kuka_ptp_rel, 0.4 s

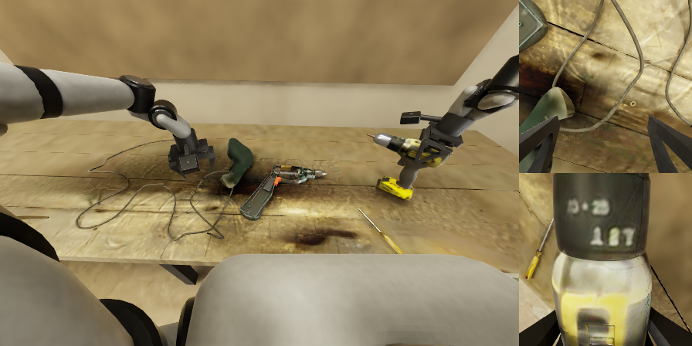R joints -101 56 -109 -64 44 22 -66, 456 -431 215, 2 10 -100, 81 -59 -5, 47. L joints -82 56 -83 -80 -16 -56 -60, 438 250 160, -10 -6 -99, -32 95 -3, 80. Torso joints 709. Base. Camera 62 61 543, 69 -1 -72, 0 -100 1

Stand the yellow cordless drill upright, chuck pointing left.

R: PTP_REL {A1 5.72, A2 -0.93, A3 7.49, A4 5.27, A5 -10.81, A6 -16.78, A7 -5.83}
R: GRIP(1.6)
L: GRIP(81.4)
